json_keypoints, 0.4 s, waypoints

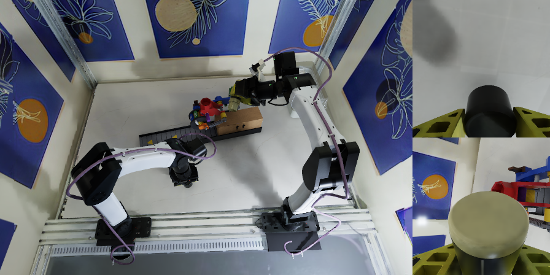R 362 -121 313, 27 85 -46, 18 -51 -84, 35. L 165 71 43, 0 -5 -100, 18 -98 5, 36. Camera -196 -23 941, 53 1 -85, -3 -100 -3
{"right": {"points": [330.1, -222.7, 368.1, 357.1, -106.8, 336.7, 367.0, -134.9, 290.1]}, "left": {"points": [164.6, 77.1, 162.8, 170.0, 43.1, 44.4, 159.7, 98.4, 41.5]}}

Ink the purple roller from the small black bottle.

{"right": {"points": [345.5, -211.4, 375.0, 373.5, -97.1, 343.1, 397.9, -119.2, 314.8]}, "left": {"points": [162.2, 80.5, 140.5, 166.3, 59.7, 20.2, 158.1, 104.3, 20.8]}}
